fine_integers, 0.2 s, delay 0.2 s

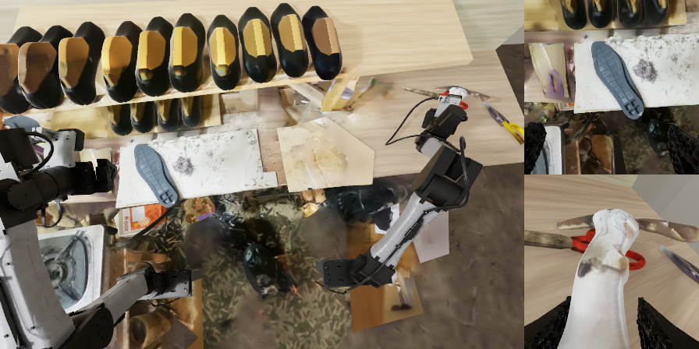R 525 -720 27, 64 -66 -39, -53 -75 40, 48. L 273 353 316, 49 0 -87, -1 -100 -1, 94. Camera 67 -20 878, 30 -2 -96, -6 -100 0
52476,-71955,2722,21538,-3822,11709,4755,27259,35318,31598,-30359,183,-7965,9400

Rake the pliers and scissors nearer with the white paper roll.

58208,-72505,3638,22287,-4352,13287,490,27254,35311,31616,-30357,187,-7975,9400
